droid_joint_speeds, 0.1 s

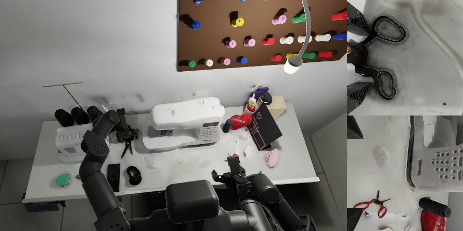R joints 29 -43 -21 -158 -121 63 -81, 268 -224 167, 56 8 -83, 15 -99 1, 108. L joints -90 31 -127 -48 154 54 33, 514 305 0, 1 0 -100, 20 -98 0, 82. Camera 20 45 1293, 45 -2 -89, -5 -100 -1

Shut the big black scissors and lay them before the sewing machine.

[0.00, 0.00, 0.00, 0.00, 0.00, 0.00, 0.00, 0.00, -0.06, 0.05, 0.01, -0.15, 0.06, -0.08, 0.17, 0.50]
